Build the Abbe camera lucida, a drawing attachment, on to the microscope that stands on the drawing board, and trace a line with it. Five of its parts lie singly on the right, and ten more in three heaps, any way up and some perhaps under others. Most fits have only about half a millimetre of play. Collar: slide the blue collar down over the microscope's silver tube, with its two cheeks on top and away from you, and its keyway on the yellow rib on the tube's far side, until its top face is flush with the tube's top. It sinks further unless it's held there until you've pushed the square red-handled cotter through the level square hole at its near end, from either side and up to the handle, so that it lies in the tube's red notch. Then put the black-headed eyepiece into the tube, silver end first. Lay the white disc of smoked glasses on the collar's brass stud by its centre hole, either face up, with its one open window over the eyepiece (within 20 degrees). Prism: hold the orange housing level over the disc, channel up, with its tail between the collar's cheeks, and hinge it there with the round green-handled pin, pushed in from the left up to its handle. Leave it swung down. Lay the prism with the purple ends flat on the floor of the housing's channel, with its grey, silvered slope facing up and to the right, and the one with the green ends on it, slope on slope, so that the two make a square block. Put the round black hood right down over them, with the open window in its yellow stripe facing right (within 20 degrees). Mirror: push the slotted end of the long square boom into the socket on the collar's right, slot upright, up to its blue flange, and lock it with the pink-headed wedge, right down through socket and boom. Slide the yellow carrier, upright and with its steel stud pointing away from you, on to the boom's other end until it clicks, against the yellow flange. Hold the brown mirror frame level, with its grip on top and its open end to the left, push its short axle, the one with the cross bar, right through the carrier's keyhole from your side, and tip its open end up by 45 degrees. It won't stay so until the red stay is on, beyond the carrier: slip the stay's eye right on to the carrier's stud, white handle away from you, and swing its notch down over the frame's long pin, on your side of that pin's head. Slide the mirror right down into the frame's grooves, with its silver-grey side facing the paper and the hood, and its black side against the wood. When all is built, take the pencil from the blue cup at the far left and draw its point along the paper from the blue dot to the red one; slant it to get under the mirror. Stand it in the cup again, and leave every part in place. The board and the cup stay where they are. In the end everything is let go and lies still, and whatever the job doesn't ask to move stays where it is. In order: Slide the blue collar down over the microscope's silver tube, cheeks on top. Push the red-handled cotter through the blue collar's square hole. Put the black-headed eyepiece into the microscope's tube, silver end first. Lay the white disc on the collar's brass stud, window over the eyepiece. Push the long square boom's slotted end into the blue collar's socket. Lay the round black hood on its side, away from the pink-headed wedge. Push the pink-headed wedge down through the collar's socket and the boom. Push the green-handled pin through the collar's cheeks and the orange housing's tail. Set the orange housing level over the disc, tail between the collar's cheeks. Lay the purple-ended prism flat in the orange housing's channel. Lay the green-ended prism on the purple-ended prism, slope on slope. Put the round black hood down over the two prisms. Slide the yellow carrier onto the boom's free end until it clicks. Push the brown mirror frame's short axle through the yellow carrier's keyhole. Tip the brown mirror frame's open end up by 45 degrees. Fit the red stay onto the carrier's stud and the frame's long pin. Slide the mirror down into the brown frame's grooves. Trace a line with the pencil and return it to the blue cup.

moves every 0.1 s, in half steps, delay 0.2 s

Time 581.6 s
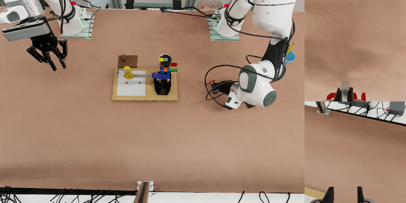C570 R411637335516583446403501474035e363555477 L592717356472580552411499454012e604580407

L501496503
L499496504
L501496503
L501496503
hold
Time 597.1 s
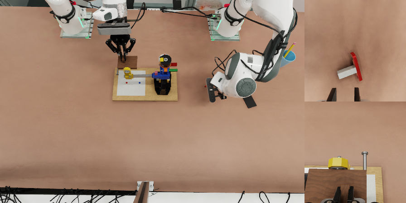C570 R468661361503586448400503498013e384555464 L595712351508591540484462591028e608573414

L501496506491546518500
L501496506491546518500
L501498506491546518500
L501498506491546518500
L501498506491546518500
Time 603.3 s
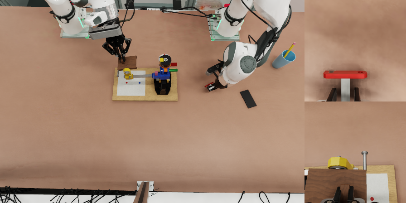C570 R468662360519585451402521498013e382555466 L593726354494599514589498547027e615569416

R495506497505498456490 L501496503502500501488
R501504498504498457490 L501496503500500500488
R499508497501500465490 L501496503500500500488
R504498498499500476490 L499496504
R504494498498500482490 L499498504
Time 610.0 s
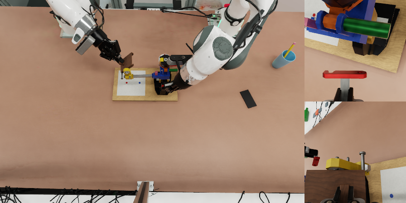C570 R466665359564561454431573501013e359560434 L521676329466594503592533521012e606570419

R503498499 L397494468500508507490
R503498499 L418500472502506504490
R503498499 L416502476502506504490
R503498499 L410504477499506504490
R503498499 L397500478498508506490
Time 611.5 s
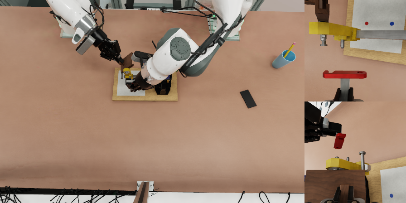C570 R466665359564561454431573501013e359560434 L478670328453588504588547507012e592585410

R503496499 L466512504
R503496499 L470512502
R503496499 L475512505
R503496499 L480514506
R503496499 L482514505e498514489
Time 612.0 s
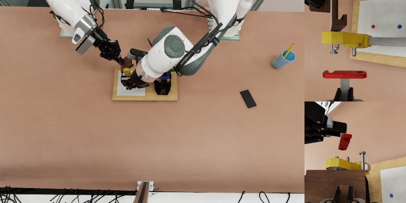C570 R466665359564561454431573501013e359560434 L474669331452587504587548506012e590586410

R503496499 L487514506
R503496499 L490516508
R503496499 L494516501
R503496499 L499518497
R503496499 L501516496
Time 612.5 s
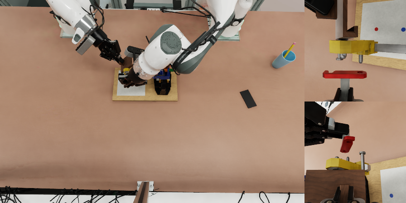C570 R466665359564561454431573501013e359560434 L471669333451587504587548506012e590586410

R503496499 L501516496
R503496499 L501514496
R503496499 L499514497
R503496499 L498512496
R503496499 L498510496
R503496499 L498508496
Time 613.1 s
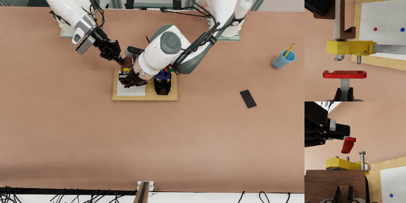C570 R466665359564561454431573501013e359560434 L472670333452588504588548506012e590586410

R503496499 L497504498
R503496499 L497500498
R503496499 L497496498
R503496499 L497496498
R503496499 L497496498
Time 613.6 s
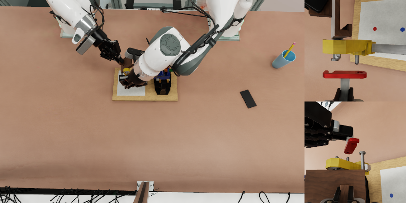C570 R466665359564561454431573501013e359560434 L472671333452588504588548507012e590587409

R503496499 L497496498
R503496499 L497496498
R503496499
R503496499
R503496499
R503496499
R503496499
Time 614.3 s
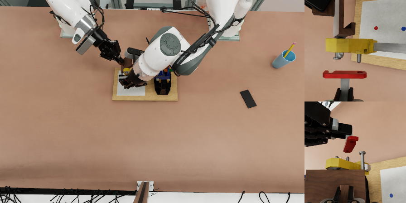C570 R466665359564561454431572500013e359560434 L471671332452587504587548507012e590587409

R503496499 L499502504
R504496498 L498500506501502498490
R504496498 L499500509
R503496499 L499498509500504500490
R503496499 L498498511
R503496499 L498498511
R503496499 L500498512500504500490
R503496499 L501498513
R502496497 L503500514
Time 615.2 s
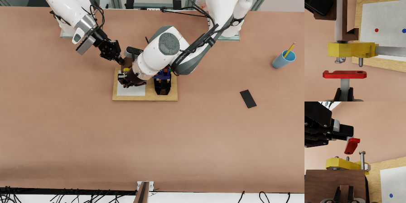C570 R466665360564561454431572500013e359560434 L471670333452587504587548506012e590587409

R502496497 L505500515
R502496497 L506500516
R502496497 L508500517
R501496498 L508500517
R502496497 L508502520
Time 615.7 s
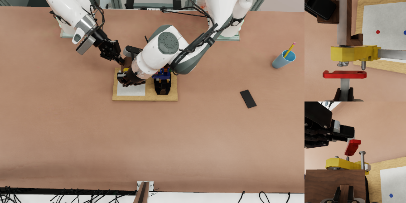C570 R466665360564561454431572500013e359560434 L470670335451587505587549506012e590587409

R502496497 L511502519
R502496497 L513502516
R502496497 L515502514
R502496497 L515502514
R502496497 L515502514
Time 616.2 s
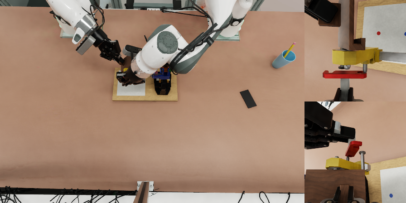C570 R466665360564561454431572500013e359560434 L469670335451587505587549505012e589587409

R502496497 L515502514
R502496497 L513502513
R502496497 L513502513
R502496497 L513502513
R501496496 L511502512
R501496496 L507502512
R501496496 L502502511
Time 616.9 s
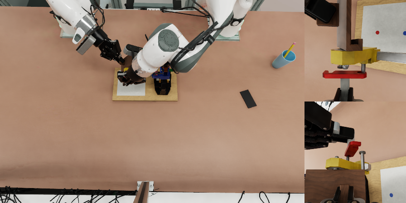C570 R467665360564561454431572500013e359560434 L470670336451587504587548505012e590586410

R501496496 L497500505
R499496497
R499496497 L497500493
R499496497 L498500492
R499496497 L497500491
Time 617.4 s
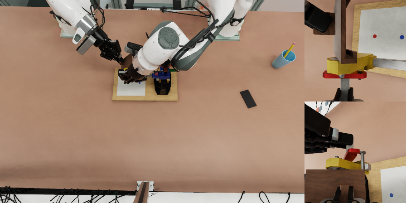C570 R467665360564562454431572500013e359560434 L471670338452588505588548505012e591584411

R499496497 L497500491
R499496497 L497500491
R499496497 L497500491
R499496497 L497500491
R499496497 L497500491
R499496497 L497500493
R499496497 L497502493
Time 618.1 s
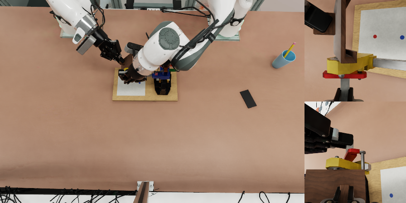C570 R467665360564562454431572499013e359560434 L471670338452588505588548505012e591584411

R499496497 L496502495
R499496497 L497500498
R499496497
R499496497
R499496497
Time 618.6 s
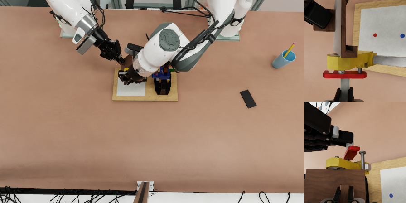C570 R467665360564562454430572499013e359560434 L471670337452587505588548505012e590585411

R499496497
R499496497 L498500503
R499496497 L498500506
R499496497 L499500509
R499496497 L498498513
R499496497 L499498516
R499496497 L498498518
R499496497 L499498516
R499496497 L501498517
R499496497 L501498517
R499496497 L501498517
R499496497 L501498517
R499496497 L499498516
R499496497 L500498512
R499496497 L501498506
R498496496
R498496496
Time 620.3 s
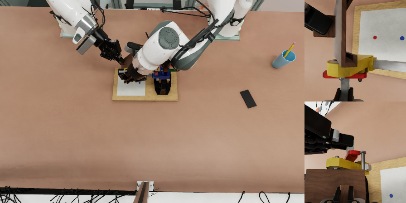C570 R467665360564562454430572499013e359560434 L471670339452588505588548504012e591584411

R498496496
R498498496
R498498496
R498498496 L501500503502500497490
R498498496 L501502503503500492490
R498498496 L501502503503500485490
R498498496 L501504503503502481490
R496498495 L498506503502504475490
R496500495 L496508502503504471490
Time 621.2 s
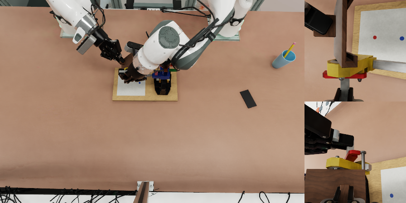C570 R467664360564561454431572499013e359560434 L471670339453588505588547505012e590584412

R494500494 L496508502501504469490
R494500494 L497510501502502468490
R494500494 L497510501501502469490
R494500494 L497510501501502469490
R494500494 L497508501501502472490
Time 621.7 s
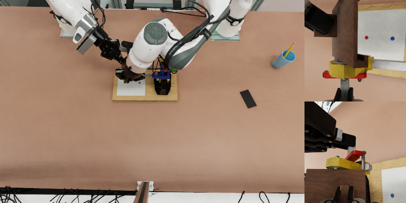C570 R467664360564561454431572499013e359560434 L471670339464593506593536504012e586588412

R494500494 L497508501501502472490
R494500494 L497508501502500479490
R494500494 L497506501501500484490
R494500494 L497506501500500488490
R494500494 L497506501499500490490
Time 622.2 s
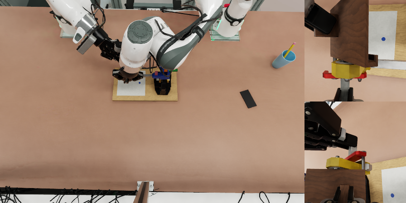C570 R467664360564561454431572499013e359560434 L471671339475597507597525503012e580594411

R494500494 L497506501498500492490
R494500494 L498504499498500492490
R494500494 L498504499497498493490
R494500494 L498504499499498494490
R494500494 L498504499
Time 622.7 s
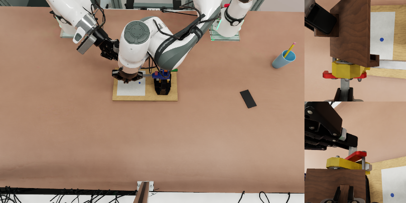C570 R467664360564561454431572499013e359560434 L471671339477597508597523503012e579596411

R494500494 L498504499
R494500494
R494500494
R494500494
R494500494
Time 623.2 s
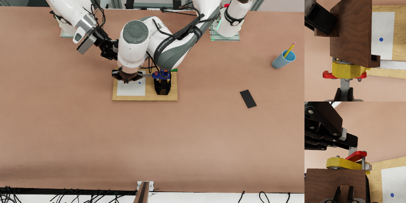C570 R467664360564561454431572499013e359560434 L471671339478597508597522503012e579596411

R494500494
R494500494 L498504499498500496514
R494500494 L498504499498500496512
R494500494 L498504499498500496512
R494502494 L498500492
R494502494 L499498483
R494502494 L501498484
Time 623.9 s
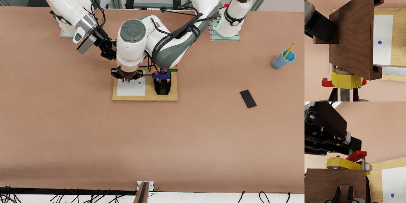C570 R467664360564561454431572499013e359560434 L471672341480598508598520503024e578597411

R494502494 L502498482
R495502497 L504498483
R495502497 L504498486
R495502497 L504498491
R497502498 L503500495
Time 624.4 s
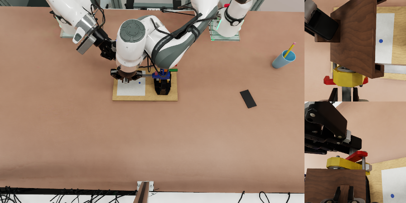C570 R467664360564561454431572499013e359560434 L470671340479598507598520504024e578597411

R497500498
R497500498
R497500498
R497500498
R497500498
R497500498
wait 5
R500500500501502498490
R500500500504504498490
R501500503504504498490
hold
hold
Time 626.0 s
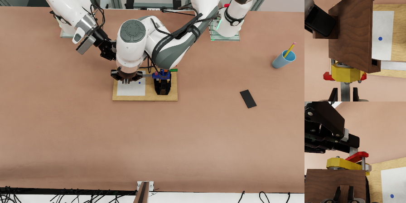C570 R467664359564561454431572500013e359560434 L471671339480598506598520504024e578597411

hold
hold
hold
hold
hold
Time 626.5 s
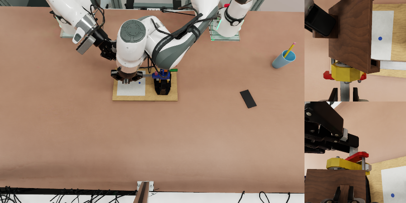C570 R467664359564561454431573502013e360560434 L471671339480598506598520503024e578597411

hold
R501500503499500504490
R501500503500498507490
R502500501500498512490
R500500500500498514490
R501500498500498514490
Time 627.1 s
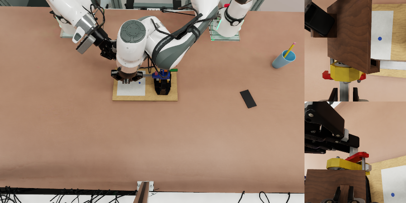C570 R467664360563562454431572502013e360559436 L471672339480598507598520503024e578597411

R502502497500498514490
R502502497501498513490
R506502499501498510490
R506502499500498507490
R504504501
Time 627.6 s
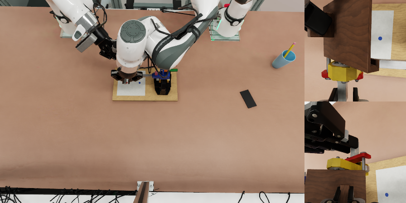C570 R466663360559566454426567502013e362557441 L471672339480598506598520503024e578597411

R504504501
R504504501
R504504501
R504504501
R504504501
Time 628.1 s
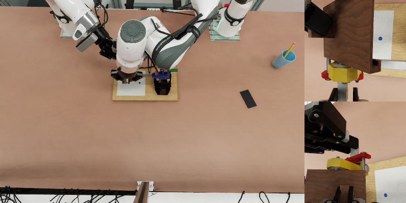C570 R466663359558567454425566502013e363557443 L471672339479598507598520503024e578597411

R504504501
R504504501
R506504502
R506504502
R506504502
R506504502
R506504502
R506502502
R508502503
R509502504
R512502503
R514502504
R516502505
R516502505
R517502507
R517502507
R517502507
R517502507
R517502507
R517502507
R517502507
R517502507
R517502507
R517502507
R517502507
R517502507
R517502507
R517502507
R517502507
R517502507
R520502506
R520502506
R522502507
R524502507
R524502507
R527502506
R529502507
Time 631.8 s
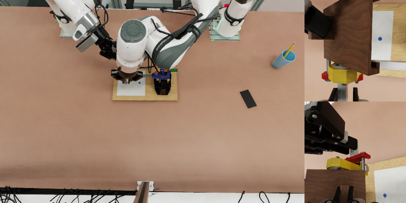C570 R466664359557567454425566502013e364557443 L471671339480598507598520503024e578597411

R529502507
R528502509
R528500509
R528500509
R528500509
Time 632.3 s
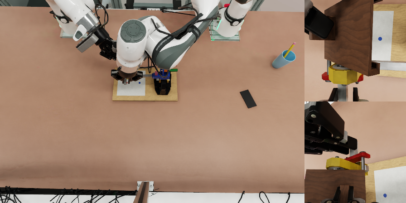C570 R466664359557567454425566503013e364557442 L471671339480598507598520503024e578597411

R528500509
R528500509
R528500509
R528500509
R528500509
R529500507
R529500507
R529500507
R529498507
R527498506
R527498506
R529498507
R529498507
R532498506
R533498508
R536498507
R536498507
R536498507
R537496505
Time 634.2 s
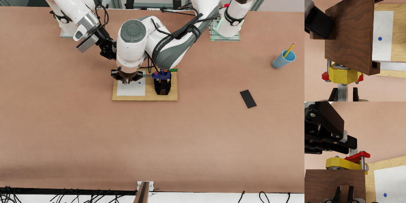C570 R467664359558568454425566503013e364557442 L471671339480598507598520503024e578597411

R537496505
R536494504
R536494504
R534494503
R534494503
